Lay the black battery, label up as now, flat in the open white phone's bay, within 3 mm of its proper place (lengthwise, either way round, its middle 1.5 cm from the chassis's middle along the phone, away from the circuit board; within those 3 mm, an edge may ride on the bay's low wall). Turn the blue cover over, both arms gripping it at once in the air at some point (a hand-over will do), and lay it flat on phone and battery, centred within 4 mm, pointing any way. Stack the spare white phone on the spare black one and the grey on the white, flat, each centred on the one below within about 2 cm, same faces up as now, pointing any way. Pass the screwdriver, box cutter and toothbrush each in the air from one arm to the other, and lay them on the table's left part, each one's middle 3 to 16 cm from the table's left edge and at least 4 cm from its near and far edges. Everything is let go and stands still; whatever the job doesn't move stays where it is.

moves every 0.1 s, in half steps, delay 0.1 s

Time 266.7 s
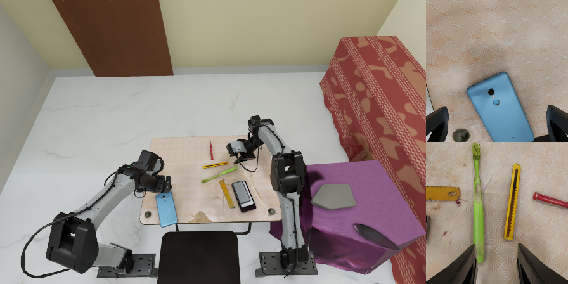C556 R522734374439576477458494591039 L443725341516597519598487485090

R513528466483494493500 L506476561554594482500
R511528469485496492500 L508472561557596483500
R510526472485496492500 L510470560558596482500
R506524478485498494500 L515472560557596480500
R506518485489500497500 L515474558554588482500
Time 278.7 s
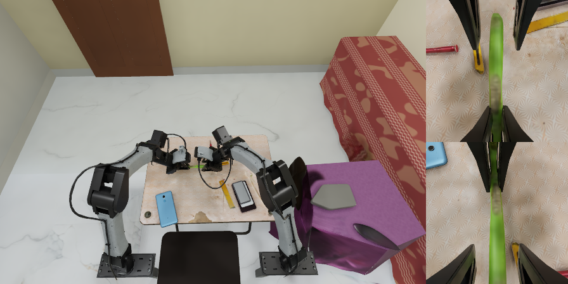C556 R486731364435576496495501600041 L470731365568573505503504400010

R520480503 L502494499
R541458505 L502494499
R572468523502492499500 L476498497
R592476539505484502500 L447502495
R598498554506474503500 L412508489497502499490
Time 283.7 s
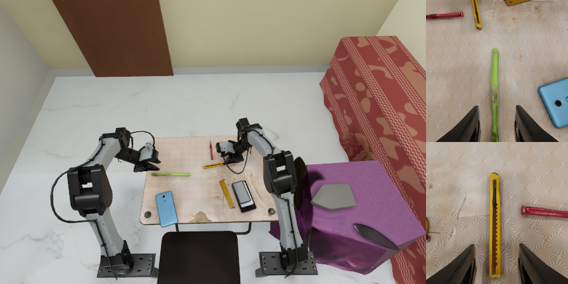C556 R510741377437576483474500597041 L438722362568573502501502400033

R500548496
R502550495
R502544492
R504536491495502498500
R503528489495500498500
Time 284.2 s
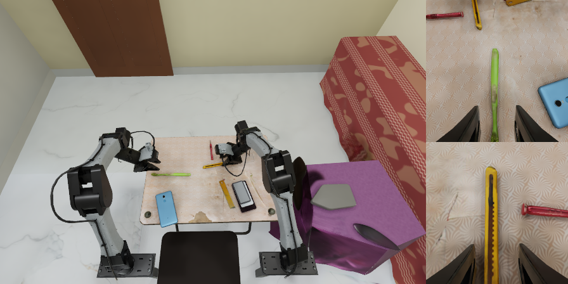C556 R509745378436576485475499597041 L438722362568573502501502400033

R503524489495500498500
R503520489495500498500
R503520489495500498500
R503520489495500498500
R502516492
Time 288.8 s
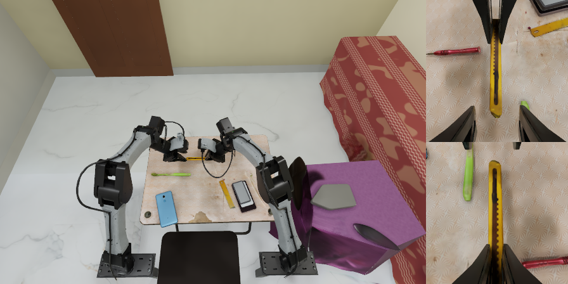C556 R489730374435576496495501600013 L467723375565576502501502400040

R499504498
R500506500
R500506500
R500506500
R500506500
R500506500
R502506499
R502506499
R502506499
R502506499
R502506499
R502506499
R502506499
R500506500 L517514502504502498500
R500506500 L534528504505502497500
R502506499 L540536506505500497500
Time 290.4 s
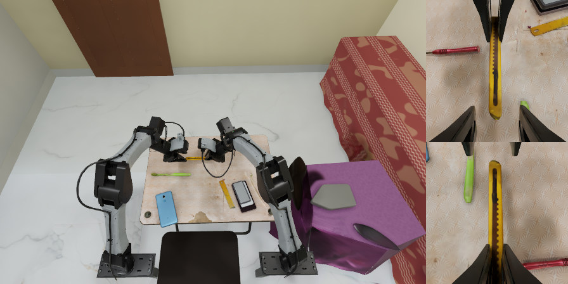C556 R489730374434575495495502600013 L467725375565576502500502400040

R499504498 L545534507
R500504500 L531516511
R500504500 L517502514506498499500
R500504500 L504494511
R501506497 L502494508
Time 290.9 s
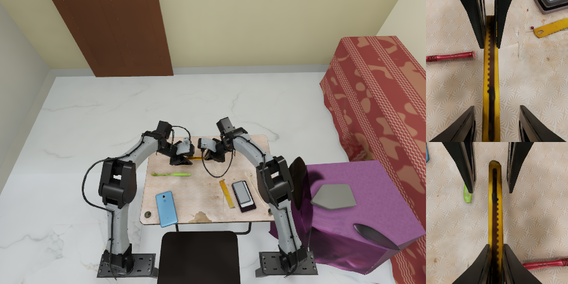C556 R489730374434575496495501600013 L473730375566575502499503400040

R501506497 L501496506
R501504497 L500496504
R501504497 L500496504
R502504499 L499496503
R502504499 L501496502
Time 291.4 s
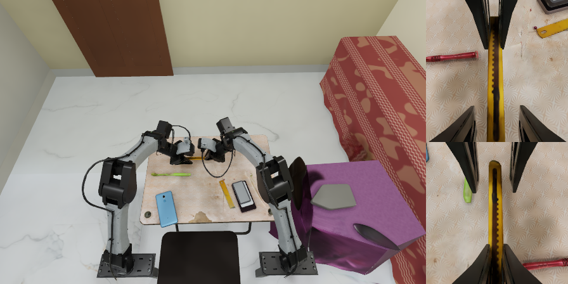C556 R489730374434575495495502600013 L473730376566575503500504400040

L501496502
L500496500
L500496500
L500496500
L500496500
L500496500
L500496500
L500496500
L500496500
L500496500
hold
L500496500
L500496500
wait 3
L500496500500500500460
L500496500500500500460
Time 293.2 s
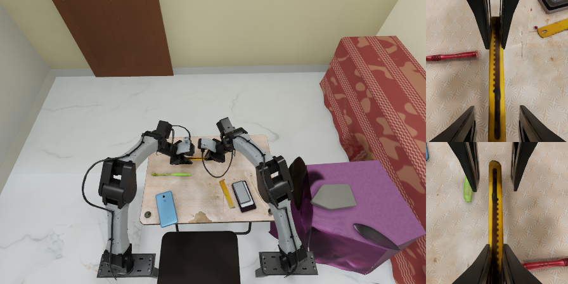C556 R489730374434575495495502600013 L473730376566575503500504400029

L500496500500500500482
L501496502500500500488
L501496502500500500488
L501496502500500500488
L501496502
L502496504
R499500498500500500529 L502496504
R499500498500500500529 L502496504
R500500500500500500523 L502496504
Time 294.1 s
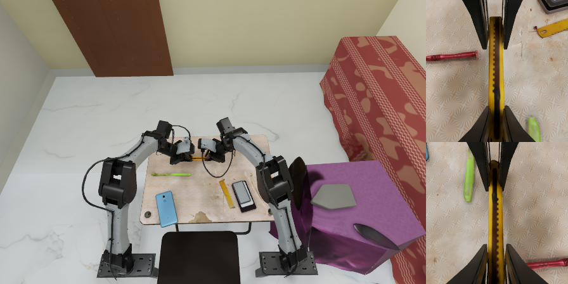C556 R489730374434575495495502600029 L473730376566575503500504400012

hold
hold
hold
R519480501500508500500
R538462502501518502500
R540462510504546503500 L466506505
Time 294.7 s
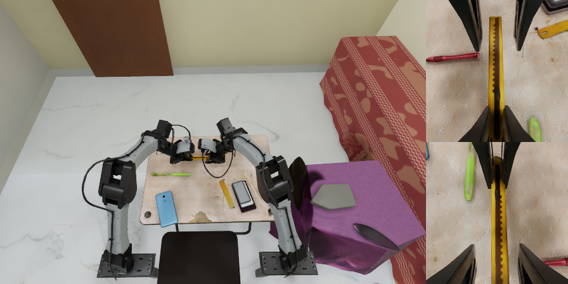C556 R490732373435575494496504600041 L473730376566575503500504400012

R530450527513570507500 L432510510
R508448544522588511500 L390516516498500501490
R491456559526598513500 L358522523496498502490
R482468567526604515500 L347532520494500501490
R484472570525608516500 L353544507488504500490
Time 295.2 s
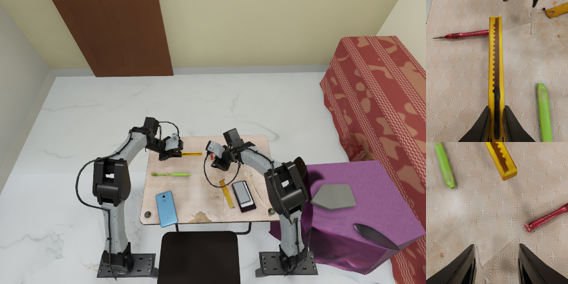C556 R497735371440578519536505593041 L457728381564576508503508400012

R489466572527612517496 L380564493486508499490
R495458574530614518500 L402576487485508497490
R498454572531616519500 L446586480486508496490
R502460567531616519500 L477592478488508495490
R509474559526606518500 L497580479491506496490
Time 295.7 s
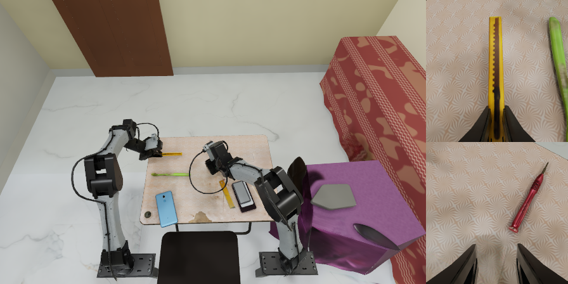C556 R492738377462575555582499557038 L435737385563577506503506400012

R512486555522596515500 L501572481493504495490
R513480545520570512500 L502558483493502495490
R514472534518546508500 L501546486493502495490
R511468524515528506500 L502538483491502496525
R504470520514518504500 L503536480488500495525
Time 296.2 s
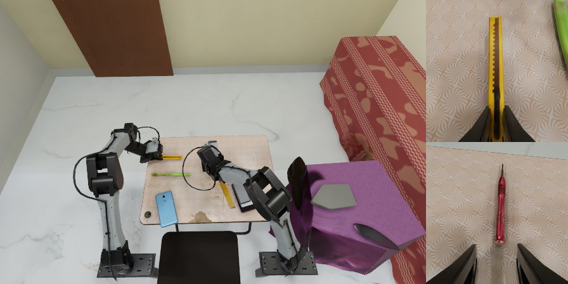C556 R493740383486570570598500519038 L434743385563577506501507400014

R499470519514514504500 L503536480488500495520
R496470518512510505500 L503536480488500495500
R493474517511508503500 L503532480488500495500
R495482512508504502500 L504520486494500497500
R495490507 L502474495
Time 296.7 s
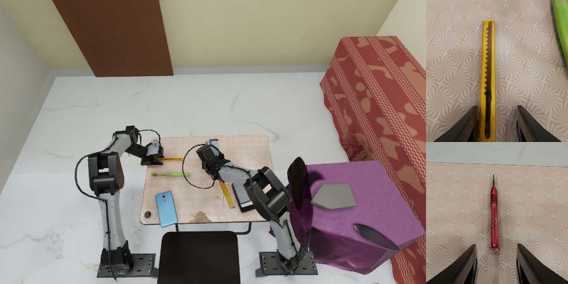C556 R494737385490567574599501512038 L435747383564577502501503400036

L500442496
L491400496
L482360501
L478342505505500502500
L472344499505500502500
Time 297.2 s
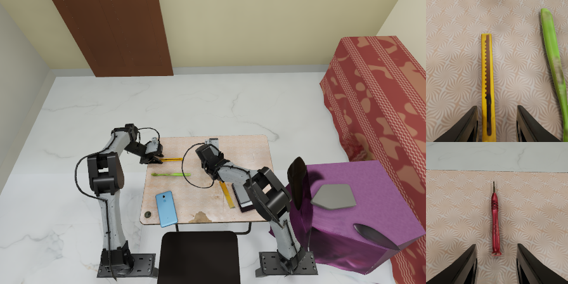C556 R493736386491565575599501511038 L435739382565576500500499400036

L476382490
L484422484
L492450481
L494456489
L493458495506498503500
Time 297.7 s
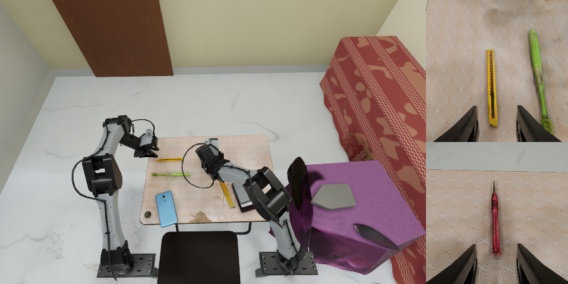C556 R493736386491565575599501511038 L432727382565576499500499400036

L492458498508498502500
L493460499508498502500
L493474499
L495492498
L497506499
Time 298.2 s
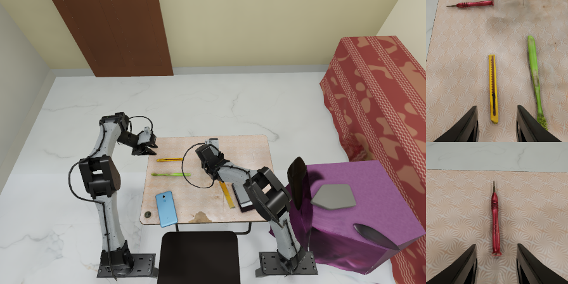C556 R493736386491565575599501511038 L432721382565576502500503400036

L498508501
L498508501
L498508501
L498508501
L498508501
L498508501
L498508501
L500506500
L500506500
L500506500
L500506500
L500506500
L500506500
L500506500
L500506500
R500514512 L500506500
R499530523500496500500 L500504500
R497540531
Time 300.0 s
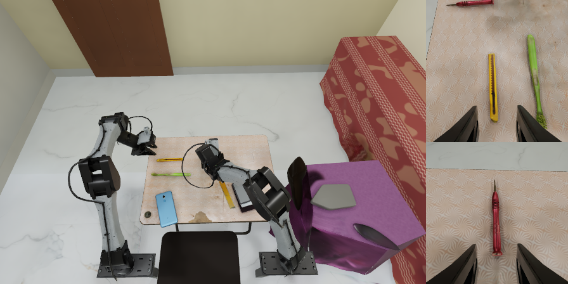C556 R493738386490566575599501512038 L432721382565576502500502400036

R498538538
R499524532
R501512527505498504500
R499508519505498504500
R499510514505500504500
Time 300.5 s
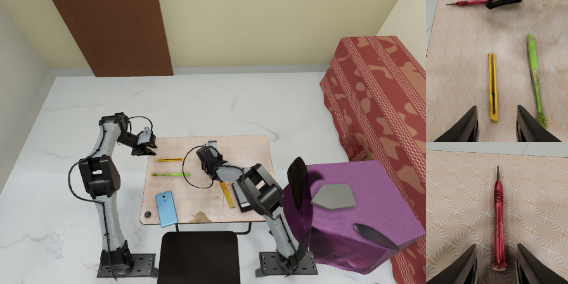C556 R492747389489567573599500515038 L432722382565576502500502400036

R504510511
R506506511
R507500508
R508500507
R508500507
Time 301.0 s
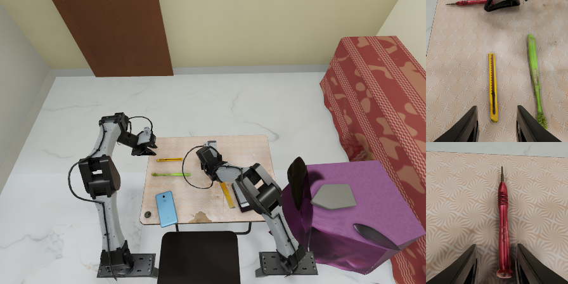C556 R491748390488566574599501515038 L432722382565576502500502400036

R508502507
R507502505
R506502503
hold
hold
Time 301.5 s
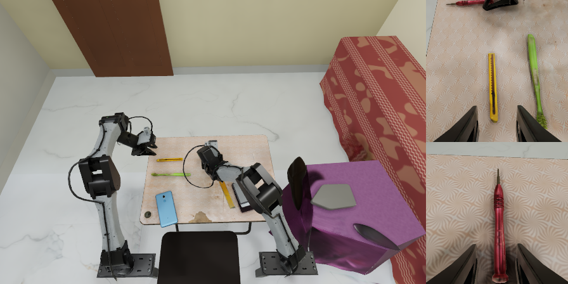C556 R492748391488565575599502514038 L432722382565576502500502400036

hold
hold
R501502497499500498463 L517506486500500496500
R501500497499500498463 L534510470501502493500
R501500497500500500485 L547506461503502489500
R503502496499500498493 L555474472514502488500
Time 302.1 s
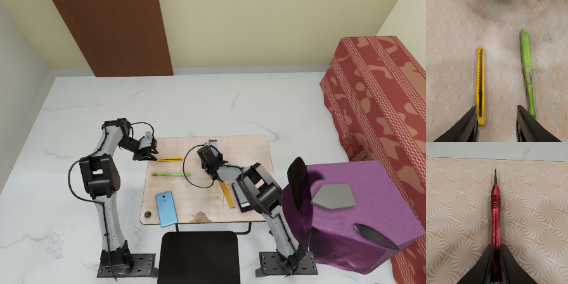C556 R492747391488565575599502514009 L432729377565576496501494400036

R503474496499500498493 L548448496524502489500
R501444497499500498493 L538440511525502491500
R485416492499480498493 L523448517520502491500
R467388486500462500493 L517458511514500492500
R441386484504440503493 L515460508512502493500
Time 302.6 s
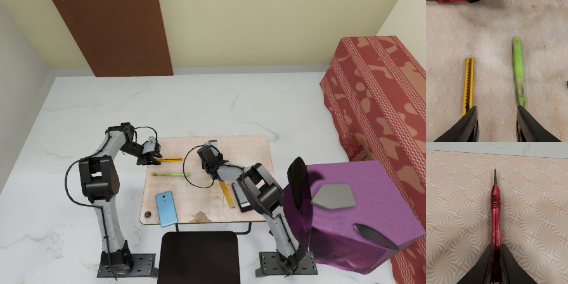C556 R492746389487568572598500518009 L437729374567574498501497400036

R424398482507424505493 L517460507511502494500
R415426478507412505493 L515462506509502495500
R410446474507406505493 L512470505508502498500
R405444472508402507493 L508480502
R402440474509402509493 L504492503
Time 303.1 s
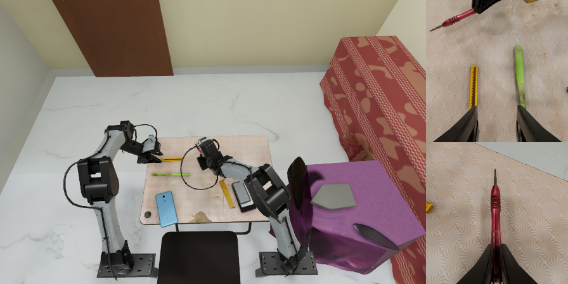C556 R482738384457570558581501559009 L439725374569572501500501400036

R400446470509400509493
R405470463505400504493
R414490451500398500493
R420496446497398499493
R433492443497408499493
